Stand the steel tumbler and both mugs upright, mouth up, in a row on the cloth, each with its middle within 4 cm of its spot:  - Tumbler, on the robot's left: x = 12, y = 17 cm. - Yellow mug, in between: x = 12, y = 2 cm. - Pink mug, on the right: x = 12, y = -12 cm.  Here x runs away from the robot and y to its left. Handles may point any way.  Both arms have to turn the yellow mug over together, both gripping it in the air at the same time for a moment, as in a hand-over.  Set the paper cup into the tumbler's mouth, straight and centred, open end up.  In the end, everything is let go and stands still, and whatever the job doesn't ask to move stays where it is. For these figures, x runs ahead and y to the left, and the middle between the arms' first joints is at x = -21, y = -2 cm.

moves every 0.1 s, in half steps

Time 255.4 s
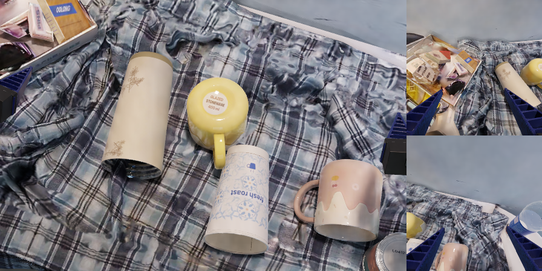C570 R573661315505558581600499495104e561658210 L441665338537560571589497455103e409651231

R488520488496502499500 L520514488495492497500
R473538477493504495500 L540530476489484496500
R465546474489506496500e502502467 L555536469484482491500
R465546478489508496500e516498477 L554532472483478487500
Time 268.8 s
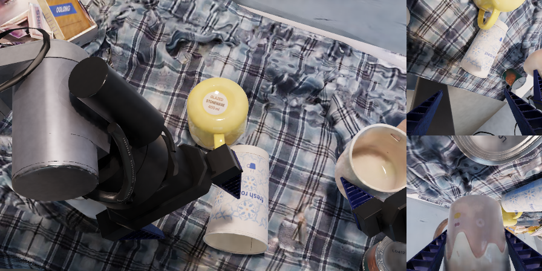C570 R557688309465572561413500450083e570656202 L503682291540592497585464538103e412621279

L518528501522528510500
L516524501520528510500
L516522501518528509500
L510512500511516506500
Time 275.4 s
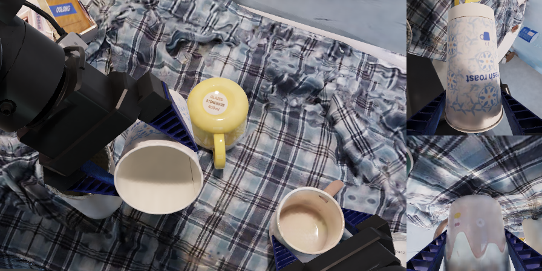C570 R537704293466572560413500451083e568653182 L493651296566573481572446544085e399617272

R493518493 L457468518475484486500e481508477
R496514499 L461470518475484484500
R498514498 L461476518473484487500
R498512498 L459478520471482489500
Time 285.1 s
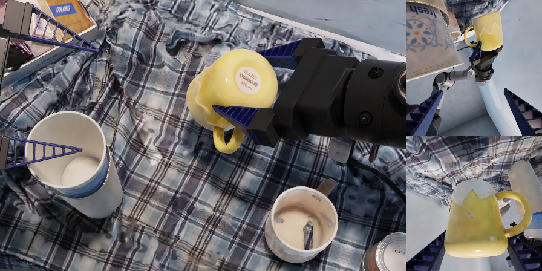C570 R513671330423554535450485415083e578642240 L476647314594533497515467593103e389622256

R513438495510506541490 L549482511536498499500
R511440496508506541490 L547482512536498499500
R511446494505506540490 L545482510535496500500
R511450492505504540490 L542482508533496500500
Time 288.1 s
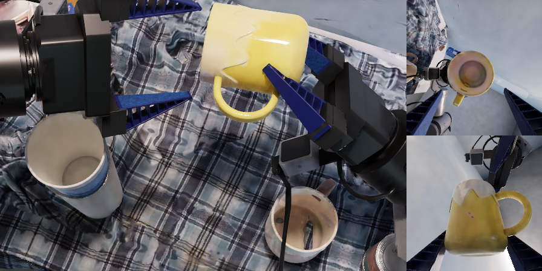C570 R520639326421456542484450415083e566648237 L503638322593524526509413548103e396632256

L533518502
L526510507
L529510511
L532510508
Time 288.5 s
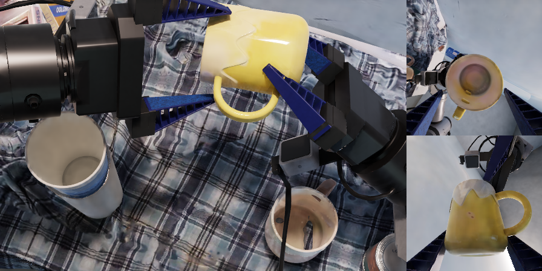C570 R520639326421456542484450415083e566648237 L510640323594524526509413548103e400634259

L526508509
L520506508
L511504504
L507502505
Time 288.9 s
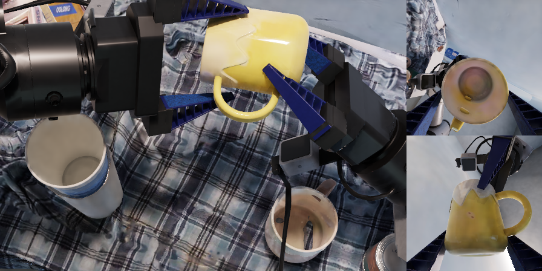C570 R520639326421456542484450415083e566648237 L513641324594524526509413549103e402634261

L509502504
L511504504
L509504504
L509504506
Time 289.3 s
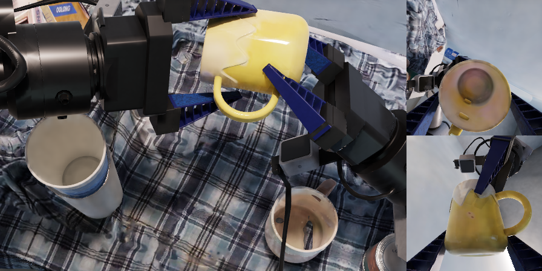C570 R520639326421456542484450415083e566648237 L516642325594524526509413549103e404635262

L509504506
L505502503
L500502502500500502460
L500502502500500502460
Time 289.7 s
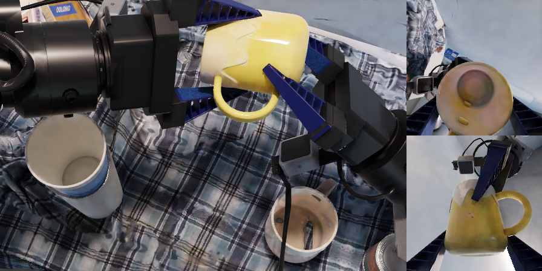C570 R520639326421456542484450415083e566648237 L517642325594524526509413548090e405635263

L498500502500500500472
L498504500500500500480
L498504500500500502479
L498502500500500502479
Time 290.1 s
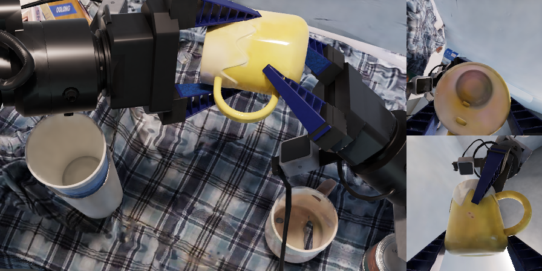C570 R520639326421456542484450415083e566649237 L517642326594524526509413548083e405635263

hold
L498504500
L498504500
L498504500
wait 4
R500500500500500500521
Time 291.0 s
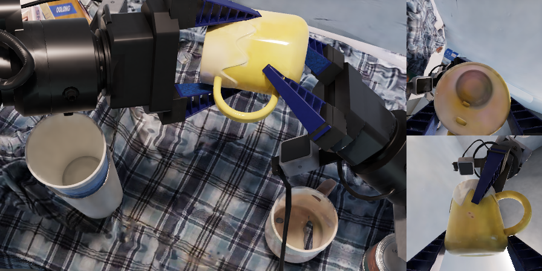C570 R520639326421456542484450415084e566648237 L517642326593525526510413548083e405635263

R500500500500500500521
R500502500500500498516
R500508498 L502490502
R515514493 L499512482502498510490
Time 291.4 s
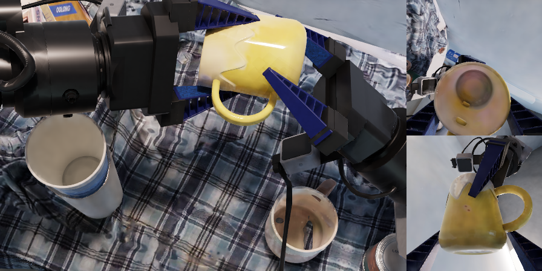C570 R521638326421456541483450415102e567648236 L516644325593527526512413548083e404634263

R530522486495500497500 L495534462507496525490
R537522481495500493500e542500476 L498544443510500533490
R537516479494500491500e545500469 L502538436510504533490
R518516488494498491500 L506520456506504519490
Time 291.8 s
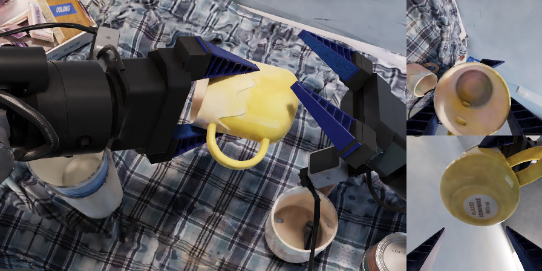C570 R527640323419459543481449416102e573648233 L515652317585544529529415544083e399629263

R517510491492500491500 L505522460508506519490
R524506489491500485500 L498540456509506529490
R521506490494500489500 L501526463506506519490
R516504487494500491500 L502524469508508519490
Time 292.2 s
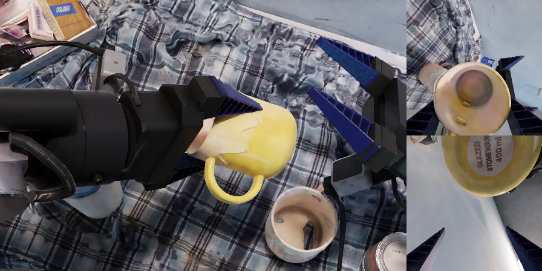C570 R532641322417467544478447418102e578648229 L514659309578556529544419539083e400629264

R517506483494500489500 L496542466511510528490
R523502481496500489500 L495552460512512532490
R519498484497500493500 L494550467512514532490
R518498486 L493548473512514532490
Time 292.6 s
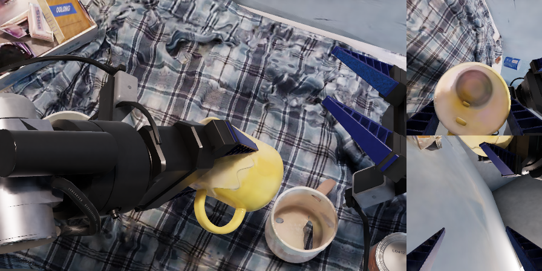C570 R535640318415473545475446420102e583647223 L512670303565570529564429529083e403629267

R518502488499500496500 L492546477514514532490e532514516
R517504491 L490546479514516530490e533514514
R516502489 L491544483514516530490
R512504488498498498500 L488544490516514532490
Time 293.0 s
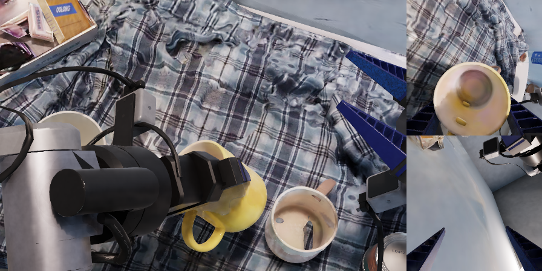C570 R539640317415474546473446420102e585647222 L509680300550581530582444515083e409631270

R510504490 L490542492516516532490
R505504493 L489540494514516530490
R501504494 L489538498516514530490
R499506496 L490538500515514528490
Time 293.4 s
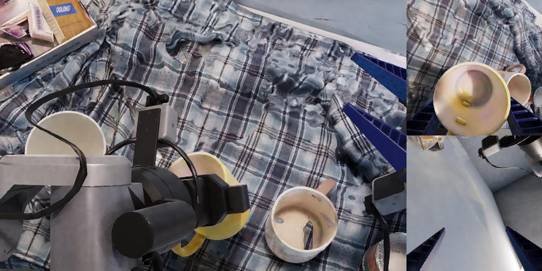C570 R540639316414475545473446420102e586646221 L506689299534587536593463500083e417632274

R499506496 L493536497513514528490
R499506496 L492532501513512526490
R499506496 L496530501512512522490e537512503
R499506496 L494528503512510520490
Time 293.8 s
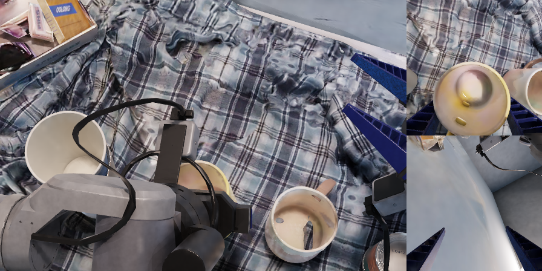C570 R540640316414475545474446420102e586646221 L504697299520589542598484488083e425634276

R499504496 L498526500512508518490
L500514500506506511490
L500512500506506509490
L499512504506504511490
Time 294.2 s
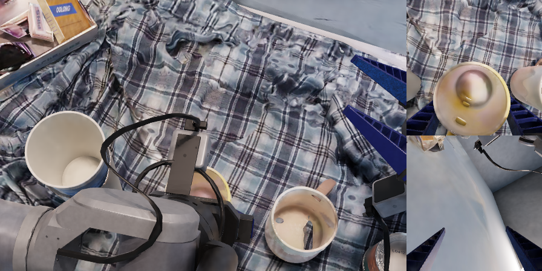C570 R540640316414475545474446420102e586646221 L503700299514588546598493483083e430635276

L500512500506504509490
L502508502505504505490
L502510502503504506490e514490512
L502508502503502507490e517488513
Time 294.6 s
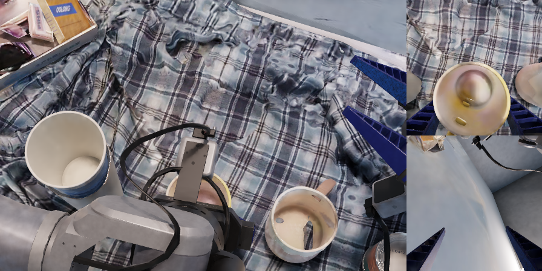C570 R540640316414475545474446420102e586646221 L503703299511587548598499480083e432635277

L503506504
L502508502
L500506502
hold
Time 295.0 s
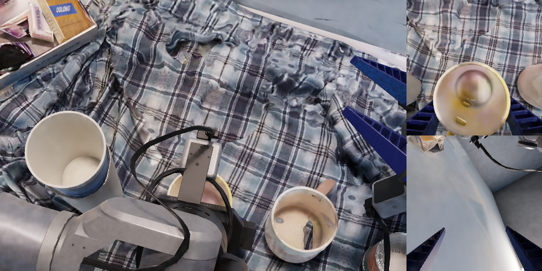C570 R540640316414475545474446420102e586646221 L503704299509587549598501480083e434635278

hold
hold
L502500498500500498521
L502500498500500498521
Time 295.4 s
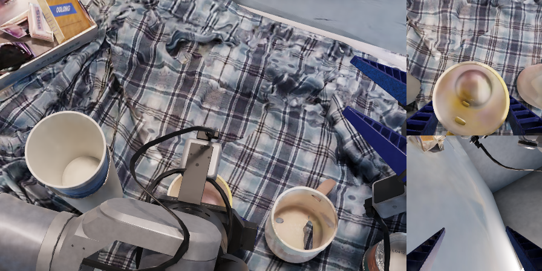C570 R540640316414475545474446420102e586646221 L503704299510587549598500480093e434635278

L500500498500500500517
hold
L501476514496500503500
L504452530493498503500e510460533
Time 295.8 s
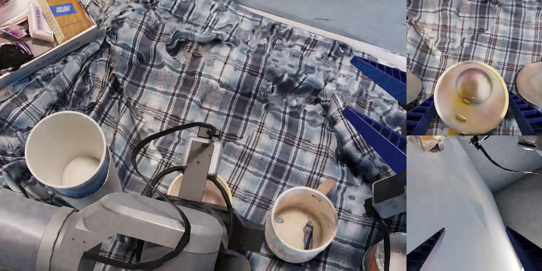C570 R540640316414475545474446420102e586646221 L503701299509588546598501480103e435633279

L512430565490496502500e516442544
L516428585487498505500
L518428596484498503500
L520432594482498501500
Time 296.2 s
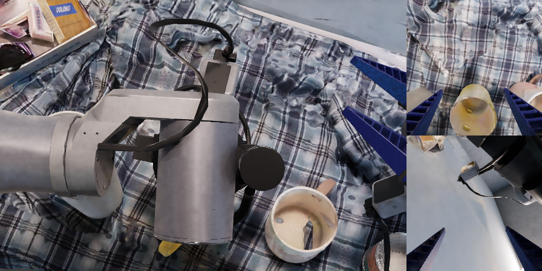C570 R540640316414475545474446420102e586646221 L506688314506594535598501479103e439621287

L515438583487498498500
L513444571493498497500
L507470537
L505488513
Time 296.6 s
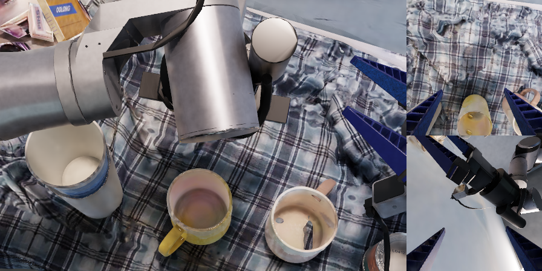C570 R540640316414475545474446420102e586646221 L508680326507595531598500480103e442615290

hold
hold
hold
hold
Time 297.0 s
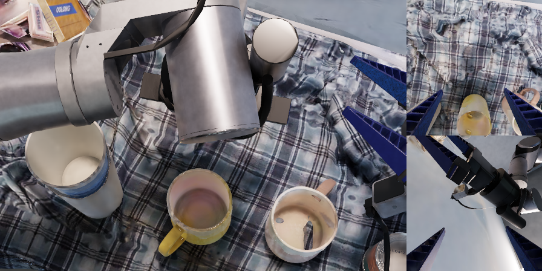C570 R540640316414475545474446420102e586646221 L508680325507595530598499480103e442615290

hold
hold
hold
hold
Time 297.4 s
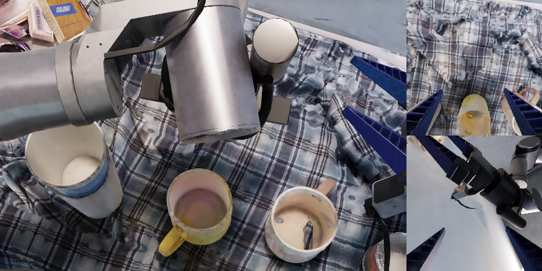C570 R540640316414475545474446420102e586646221 L508680325507595530598499480103e442615290

hold
hold
hold
hold
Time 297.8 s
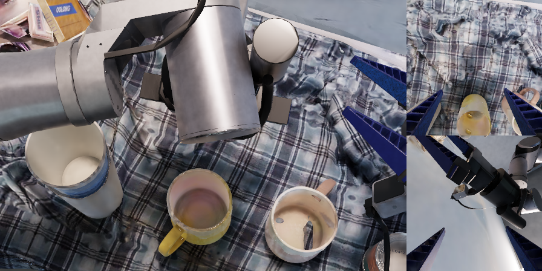C570 R540640316414475545474446420102e586646221 L508680325507595530598499480103e442615290

done
